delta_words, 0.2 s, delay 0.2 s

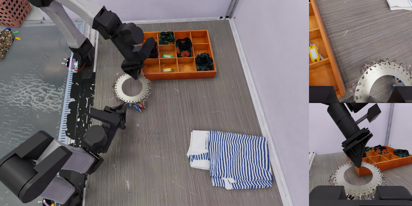R -122 743 359, 34 3 94, 94 0 -34, 13. L -79 743 511, 48 82 -29, -34 -13 -93, 26. Camera 832, 0 89 45, 100 0 0

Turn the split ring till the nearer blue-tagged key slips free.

R left 2 down 8 near 8 tipnear 16 tipleft 6 L right 4 up 2 near 4 tipnear 2 close 26
